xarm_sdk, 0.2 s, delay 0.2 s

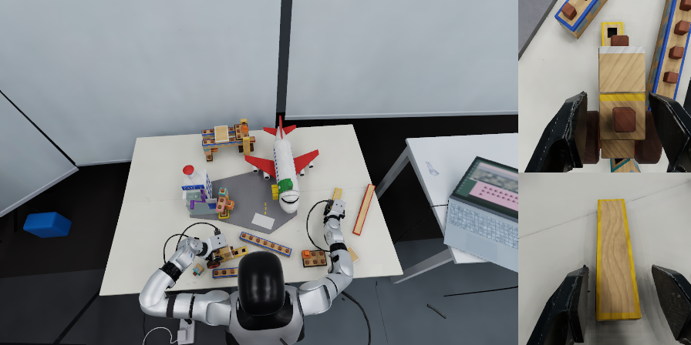R 396 -360 17, 78 -38 -50, -44 -90 -2, 52. L 220 154 98, 11 -49 -86, -98 -21 0, 51. Camera -83 6 1153, 52 -3 -85, -9 -100 -2
right.set_servo_cartesian([395.9, -360.0, 17.4, -178.3, -60.0, -27.7])
right.set_gripper_position(550)
left.set_servo_cartesian([219.7, 154.0, 98.4, 179.9, -30.4, -77.6])
left.set_gripper_position(542)

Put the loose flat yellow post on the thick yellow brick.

right.set_servo_cartesian([397.1, -357.7, 15.9, -179.3, -59.8, -26.4])
right.set_gripper_position(200)
left.set_servo_cartesian([219.7, 153.9, 98.4, 179.9, -30.4, -77.6])
left.set_gripper_position(551)
